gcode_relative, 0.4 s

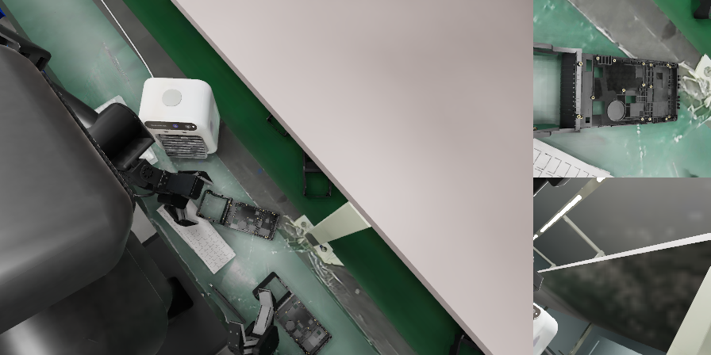R 119 -167 202, 43 77 46, 67 7 -74, 100. L 156 86 52, 32 -48 -82, -82 -57 1, 100. Camera 191 -128 841, 17 21 -96, 78 -63 0

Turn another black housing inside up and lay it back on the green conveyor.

T1 G91 G1 X0.0 Y0.0 Z0.0 A0.0 B0.0 C0.0 S100.2
T2 G91 G1 X25.6 Y-21.7 Z39.5 A-0.3 B5.4 C10.6 S99.4
